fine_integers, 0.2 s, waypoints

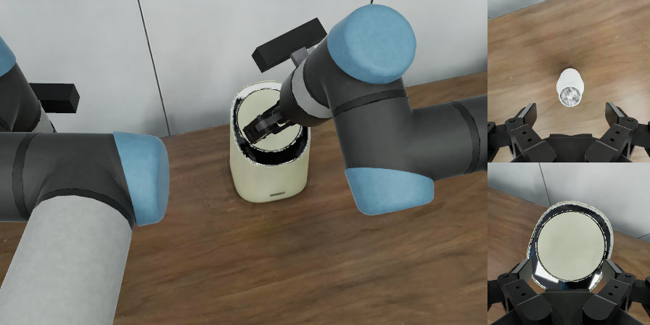R 597 -84 183, 39 15 -91, 34 -94 0, 85. L 548 240 173, 0 0 -100, -27 -96 0, 85. Camera 191 76 780, 50 -13 -86, -25 -97 0
59700,-8422,18284,-29505,-5152,-6490,8491,54751,23998,17327,31096,-4286,15,8496

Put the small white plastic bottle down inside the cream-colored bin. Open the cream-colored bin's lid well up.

59700,-8422,18284,-29499,-5167,-6478,8491,55147,24121,16971,31113,-4106,22,8496
